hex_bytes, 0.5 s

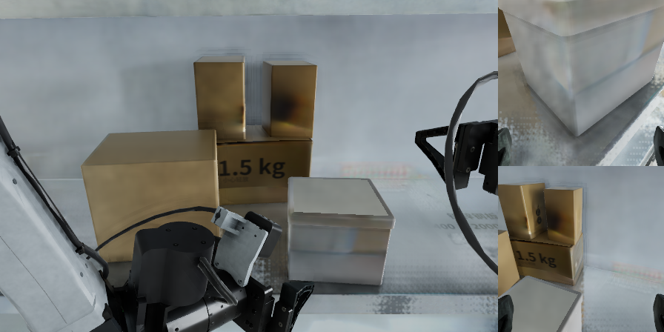R 244 133 394, -35 5 94, 94 0 35, 98. L 34 325 389, 69 21 70, 71 3 -71, 98. Camera 369, 0 40 92, 100 1 0

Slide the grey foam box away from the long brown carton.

8008008008008008000007F6812A657CB8767EE000
